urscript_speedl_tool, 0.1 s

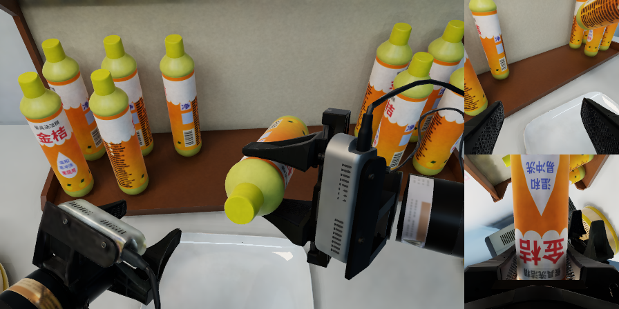R 19 285 241, -89 17 42, -4 89 -46, 46. L -111 391 258, 49 31 81, 86 0 -51, 76. Camera 550, -1 72 69, 100 1 0

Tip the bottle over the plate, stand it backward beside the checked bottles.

speedl(in_tool([0.000, 0.000, 0.000, 0.00, 0.01, -1.80]), a=5) # right
rq_move(251) # right
speedl(in_tool([0.001, 0.006, -0.004, -0.05, 0.02, 0.03]), a=5) # left
rq_move(55) # left
